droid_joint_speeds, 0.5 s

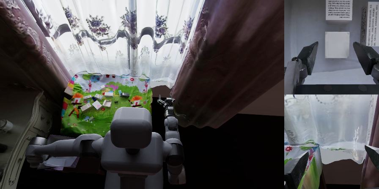R joints -76 78 33 115 10 -23 -3, 546 -224 387, 96 12 -25, 12 -99 2, 88. L joints 64 -14 57 -48 -94 -24 29, 68 711 51, 34 -2 -94, -8 -100 -1, 57. Camera -173 -36 1621, 50 1 -87, 6 -100 2

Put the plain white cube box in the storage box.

[0.00, 0.00, 0.00, 0.00, 0.00, 0.00, 0.00, 0.00, 0.05, 0.57, 0.02, -0.61, -0.04, -0.06, -0.04, 0.00]
